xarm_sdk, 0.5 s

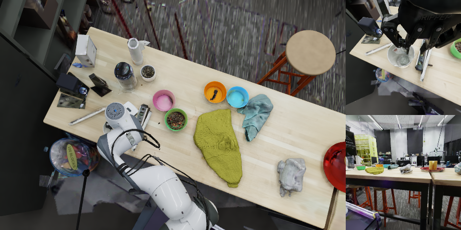R 296 528 134, -4 8 -100, 46 -88 -9, 41. Camera 178 199 1472, 21 11 -97, 46 -89 0
arm.set_servo_cartesian([295.7, 528.4, 133.6, -174.9, -0.2, 27.7])
arm.set_gripper_position(406)

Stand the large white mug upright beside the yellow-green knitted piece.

arm.set_servo_cartesian([294.5, 528.5, 104.3, -175.0, -0.1, 27.8])
arm.set_gripper_position(271)
